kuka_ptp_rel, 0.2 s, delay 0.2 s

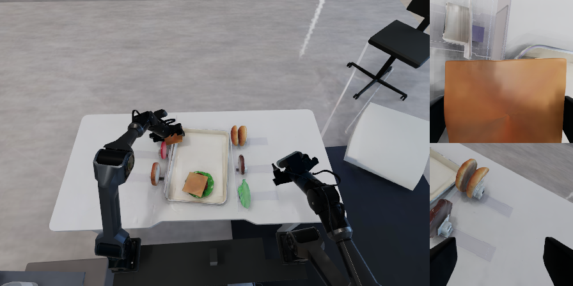R joints 8 41 -32 2 32 -23, 238 -268 232, 80 15 -58, 36 -89 27, 73. L joints -10 128 -95 -26 46 1, 484 156 39, 24 -36 -90, 4 -93 38, 93. Camera -128 -2 959, 53 -3 -85, -4 -100 1

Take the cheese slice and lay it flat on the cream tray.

R: PTP_REL {A1 0.29, A2 3.16, A3 -1.17, A4 -0.12, A5 -1.36, A6 -4.57}
R: GRIP(72.4)
L: PTP_REL {A1 -0.55, A2 -0.44, A3 -0.78, A4 0.80, A5 0.83, A6 -1.51}
L: GRIP(70.3)
